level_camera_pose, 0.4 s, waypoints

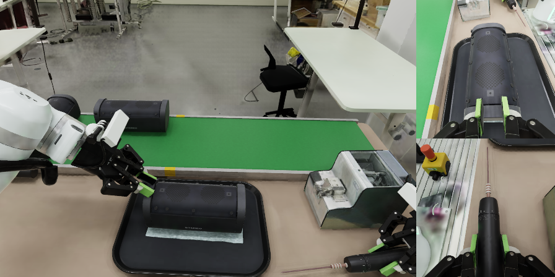R 364 547 290, -64 76 -11, -9 7 99, 37. L -130 461 418, 78 63 -5, -7 0 -100, 30. Camera 576, 1 62 79, 100 -1 0
R591637322436576489491507599037 L468615355578563495493500400030

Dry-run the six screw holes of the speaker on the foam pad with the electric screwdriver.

R591640323435575489491507599006 L467617355577564494493500400030
